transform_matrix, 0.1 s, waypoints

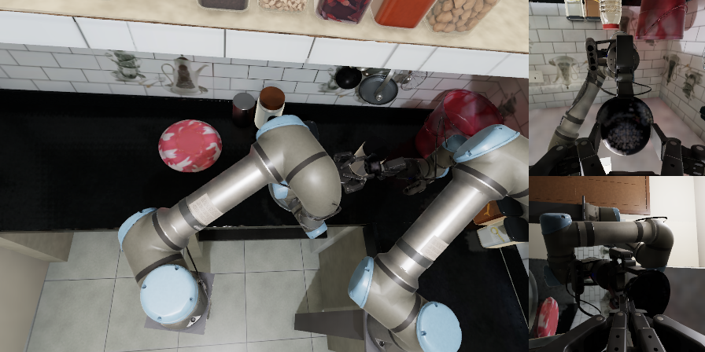R 480 -247 344, -31 93 21, 6 -20 98, 4. L 466 -208 377, 30 -92 26, 95 31 -1, 65. Camera -36 190 1173, 45 -7 -89, 11 -98 13
right matrix: -0.948 0.064 -0.312 0.480 -0.319 -0.196 0.928 -0.247 -0.002 0.979 0.206 0.344; gripper: 0.004
left matrix: 0.073 0.950 0.303 0.466 -0.245 0.312 -0.918 -0.208 -0.967 -0.007 0.256 0.377; gripper: 0.065

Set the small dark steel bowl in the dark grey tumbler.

right matrix: -0.948 0.065 -0.312 0.480 -0.318 -0.201 0.926 -0.247 -0.003 0.977 0.212 0.343; gripper: 0.000
left matrix: 0.073 0.949 0.307 0.466 -0.239 0.316 -0.918 -0.208 -0.968 -0.007 0.250 0.377; gripper: 0.087
